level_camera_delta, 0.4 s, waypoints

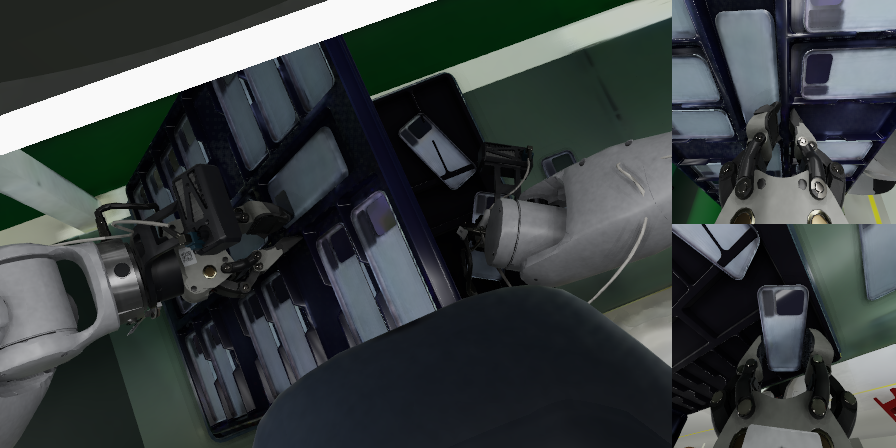R 228 931 169, 3 98 20, 99 0 -14, 53. L -50 629 117, 87 35 34, 37 -1 -93, 10. Camera 1003, 0 98 20, 100 0 0

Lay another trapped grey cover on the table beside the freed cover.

R645496573500464500485 L500500500500500500490
